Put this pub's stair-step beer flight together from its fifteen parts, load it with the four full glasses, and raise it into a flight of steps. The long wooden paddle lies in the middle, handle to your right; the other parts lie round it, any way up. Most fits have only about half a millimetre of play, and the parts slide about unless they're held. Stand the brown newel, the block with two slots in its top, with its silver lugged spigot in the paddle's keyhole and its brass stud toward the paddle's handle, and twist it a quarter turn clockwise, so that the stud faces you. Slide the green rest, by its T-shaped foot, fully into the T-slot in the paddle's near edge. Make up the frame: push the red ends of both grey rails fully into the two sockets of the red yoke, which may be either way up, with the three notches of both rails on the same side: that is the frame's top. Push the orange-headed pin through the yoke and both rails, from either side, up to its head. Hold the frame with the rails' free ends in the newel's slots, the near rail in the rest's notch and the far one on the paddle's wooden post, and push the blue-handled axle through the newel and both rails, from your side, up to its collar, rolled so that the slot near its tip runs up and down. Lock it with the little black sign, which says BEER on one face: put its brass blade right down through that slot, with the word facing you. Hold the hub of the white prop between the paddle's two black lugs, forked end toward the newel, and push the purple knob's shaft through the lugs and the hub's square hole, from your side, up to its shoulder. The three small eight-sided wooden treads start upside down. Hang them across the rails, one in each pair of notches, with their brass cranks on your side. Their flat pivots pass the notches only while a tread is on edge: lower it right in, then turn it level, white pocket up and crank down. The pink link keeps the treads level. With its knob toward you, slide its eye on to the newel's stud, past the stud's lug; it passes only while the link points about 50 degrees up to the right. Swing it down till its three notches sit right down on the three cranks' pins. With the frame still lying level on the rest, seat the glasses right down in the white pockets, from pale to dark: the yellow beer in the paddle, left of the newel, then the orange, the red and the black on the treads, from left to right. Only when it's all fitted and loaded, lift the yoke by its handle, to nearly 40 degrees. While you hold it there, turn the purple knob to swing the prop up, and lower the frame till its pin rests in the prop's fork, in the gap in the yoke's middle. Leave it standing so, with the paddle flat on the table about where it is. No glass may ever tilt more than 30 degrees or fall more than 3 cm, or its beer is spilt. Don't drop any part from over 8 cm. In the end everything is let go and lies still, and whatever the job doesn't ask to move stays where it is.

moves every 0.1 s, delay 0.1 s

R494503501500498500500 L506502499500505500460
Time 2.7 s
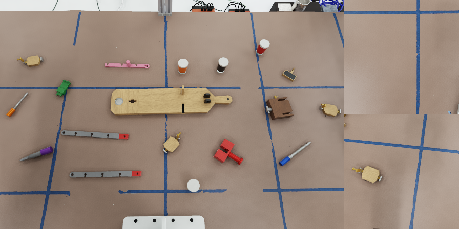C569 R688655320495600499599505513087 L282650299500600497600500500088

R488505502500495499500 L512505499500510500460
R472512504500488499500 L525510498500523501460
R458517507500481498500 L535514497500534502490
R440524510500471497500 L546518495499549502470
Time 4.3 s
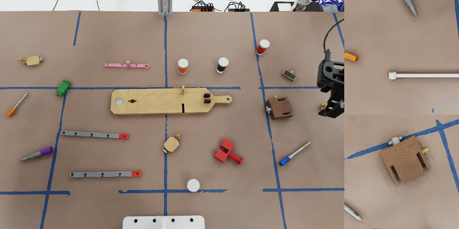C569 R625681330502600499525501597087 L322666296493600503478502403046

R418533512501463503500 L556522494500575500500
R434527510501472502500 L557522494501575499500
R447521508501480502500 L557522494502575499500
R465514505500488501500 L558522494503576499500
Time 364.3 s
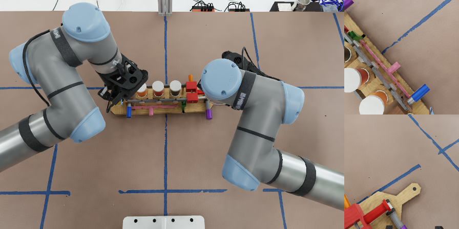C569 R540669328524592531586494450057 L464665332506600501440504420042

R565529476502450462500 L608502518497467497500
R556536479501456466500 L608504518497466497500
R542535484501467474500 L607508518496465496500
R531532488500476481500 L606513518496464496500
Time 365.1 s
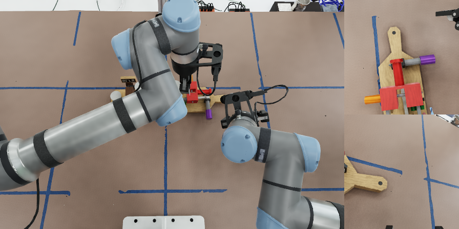C569 R562681321537577552589455503057 L513670342511599500492501400042

R501503499 L537512505499489499500
R501502499 L522508502499494499500
L513504501500497500500
L507502500
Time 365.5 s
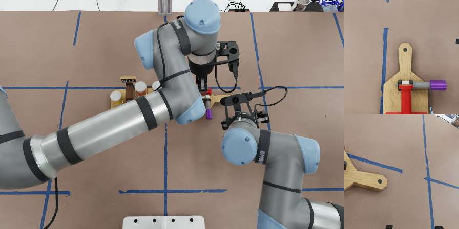C569 R563682320538576553589454504057 L524673344512599501504500400042

L504501499
L503500499
L502500499
hold
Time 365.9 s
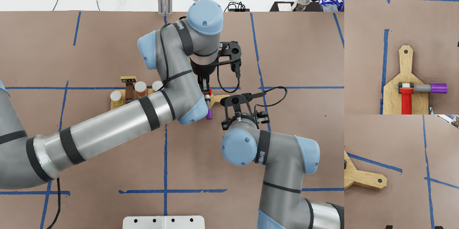C569 R563682320538576553588453504057 L525674344512599501505500400042

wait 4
L500507500
L501515500
L503527501
L504537501
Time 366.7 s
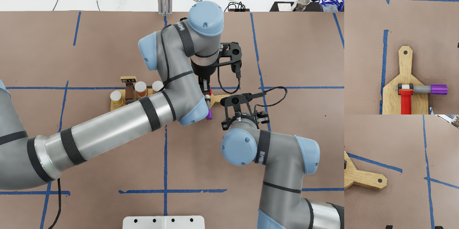C569 R563682320538576553588454504057 L525675344512599501504500400042

L505539501
L505538500
L504530500
L503523500
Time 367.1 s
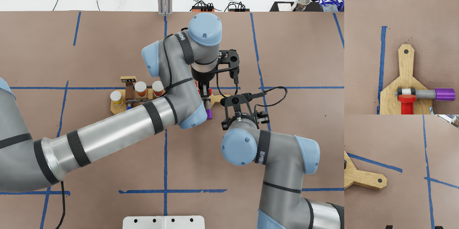C569 R563682320538576553588454504057 L526685344512599501504500400042

L502514500
L501508500
L500504500
L500502500
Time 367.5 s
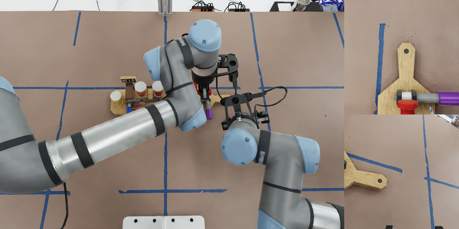C569 R563682320538576553588454504057 L527688344512599501504500400042

hold
hold
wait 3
R500500500500500500479 L500500500500500499460
R500500500500500500479 L500500500500500499460
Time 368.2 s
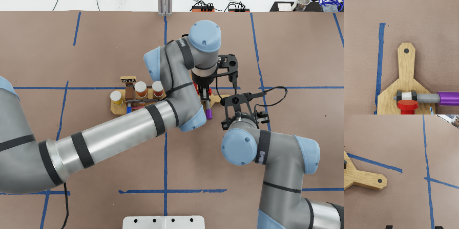C569 R563682320538576553589454504057 L527688344512599501505500400042

R500500500500500500479 L500500500500500499460
hold
R500500500500500500494 L498501500500500500470
L498501501500500500482
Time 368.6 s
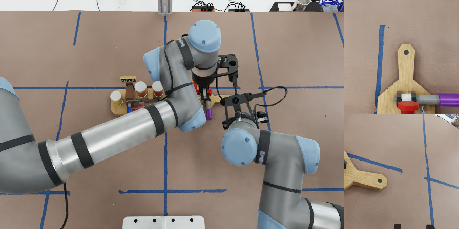C569 R563682320538576553589454504036 L527688344513599501504500400019

L498501501500500500482
L499501501500500501482
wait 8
L499499500500499500490
L499497500500499499490
L499493500500499497490
L499488501500500495490
L499481501500500492490
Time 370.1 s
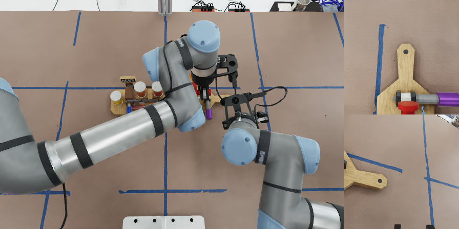C569 R563682320538576553589454504036 L527688343514599501505500400019

L500475502500500490490
L499470502500500488490
L498466502501500486490
L497464502501500485490
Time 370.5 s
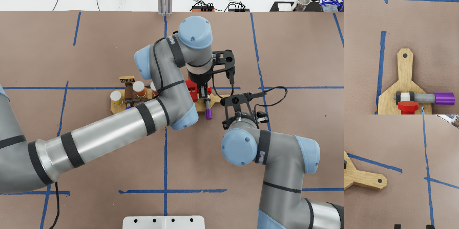C569 R563682320538576553589454504036 L527683343521598501505500400019

L496462501501500484490
L494461501501500484490
L493461501501500484490
R498501500 L491461501501500484490
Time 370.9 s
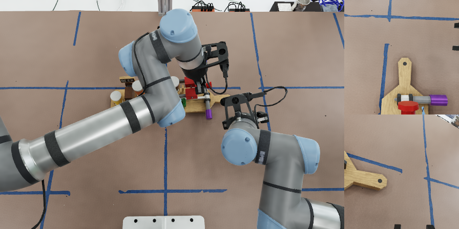C569 R563682320538576553589454504036 L526674343534594501505500400019

R497501500 L490461501501500484490
R488503500 L489462501501500484490
R481505500 L488462501501500484490
R469507500 L486463501501500484490
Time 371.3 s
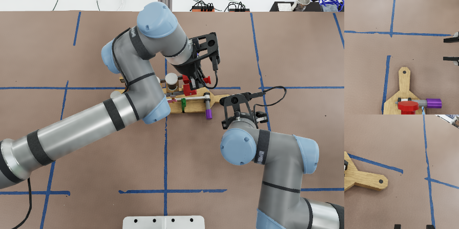C569 R562682320537576553589454504036 L524666343546589502505500400019

R459509500 L485463501500500484490
R451511500 L484465501500500484490
R447512500 L484466501500500484490
R444512500 L484469501501500485490
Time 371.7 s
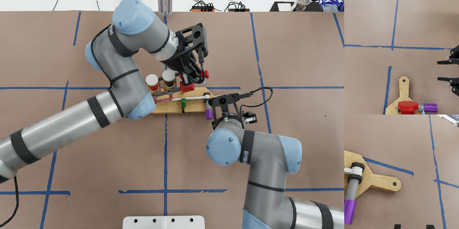C569 R551684320538576553589454504036 L520656343559581502505499400019

R443512499 L485471501501500486490
R444512499 L486475501501500488490
R446512499 L487478501501500490490
R455510499 L489483501500500492490
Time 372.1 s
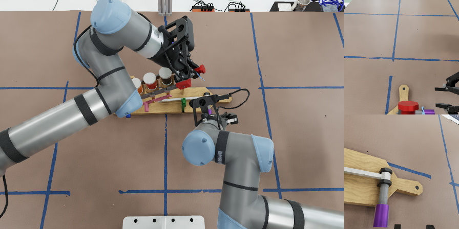C569 R538687320538576553589454504036 L516650343568573503504499400019

R463508499 L492486501500500494490
R475506499 L494491501500500496490
R485504499 L497494501
R491503499 L498496502
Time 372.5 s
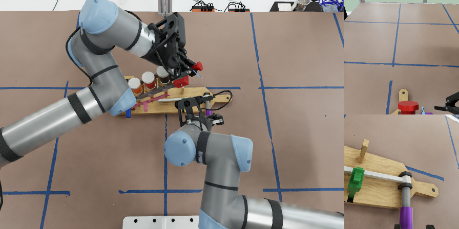C569 R530689320538576553589454504036 L515647343571570502504499400019

R496502499 L499498502
R498501499 L500498502
hold
hold
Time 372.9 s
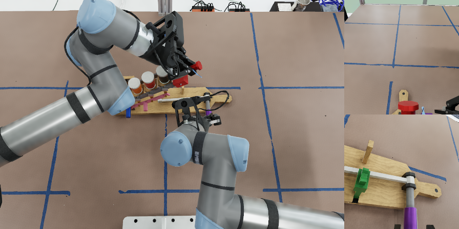C569 R529689320538576553589454504036 L514646343572570503504499400019

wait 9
R503505504
R505510507501499500500
R509518513
R514525517
R514526519
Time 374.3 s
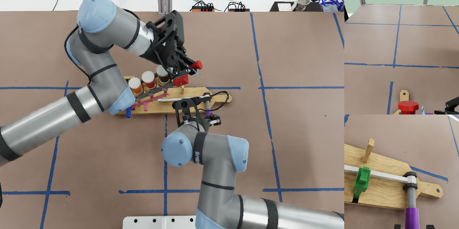C569 R529691321537576553589454504036 L514646343572570503504499400019

R514525518
R512520515
R509515511
R506510507
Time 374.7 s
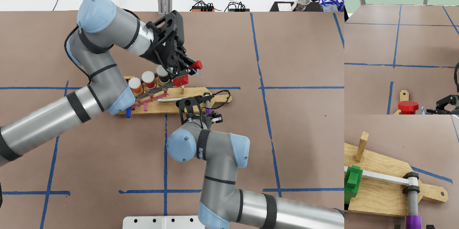C569 R532697325537576554588454504036 L514646343572570503504499400019

R504506505
R503504503
R502502502
R502501501
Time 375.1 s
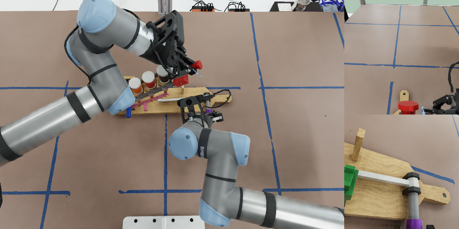C569 R533698327537576554588454504036 L514646343572570503504499400019

hold
hold
hold
hold
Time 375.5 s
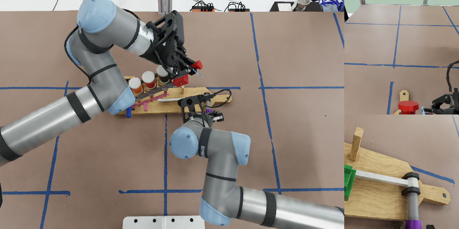C569 R534699327537576554588454504036 L514646343572570503504499400019

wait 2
R499500499500500500463
R499500499500500500463
R499500500500500500463
hold
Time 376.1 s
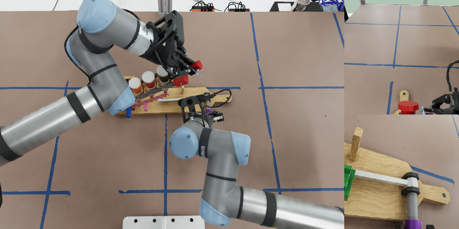C569 R534699327537576554588453504030 L514646343572570503504499400019

R499500500500499500476
R499500500500499500476
R499500500500499500476
hold
hold
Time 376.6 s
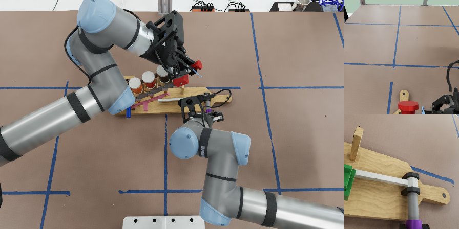C569 R534699327537576554588453505024 L514646343572570503504499400019

hold
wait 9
R500500500500501503490
R500500500500501505490
R499500500499501512490
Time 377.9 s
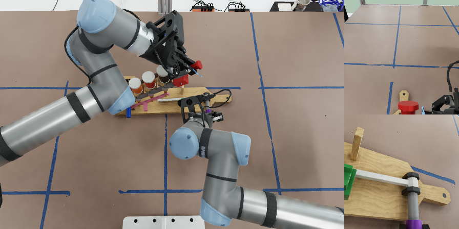C569 R533699327536576554589454505024 L514646343572570503504499400019

R498500501498502518490
R498500501498501523490
R498500501498501527490
R498499501498501529490
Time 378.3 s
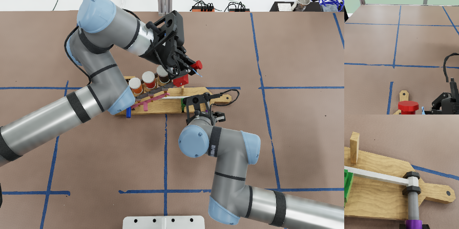C569 R533699327527581553594466504024 L514646343572570503504499400019

R498499501499501530490
R498499501499501531490
R498498501499501531490
R499498501499500531490
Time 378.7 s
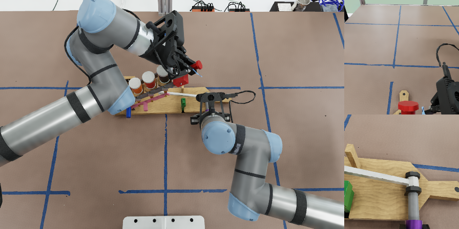C569 R532699327507586551599490504024 L514646343572570503504499400019

R499498500499500531490
R499498500499500531490
R500498501499500531490
R500498501499500531490
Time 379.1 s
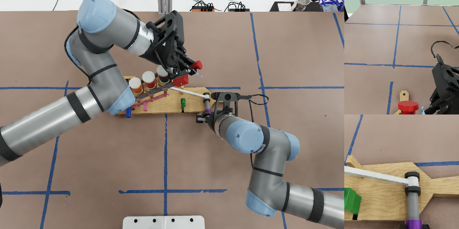C569 R532699327485585550599516503024 L514646343572570503504499400019

R500498501499500531490
R500498501499500530490
R500498501499500529490
R501498501499500525490
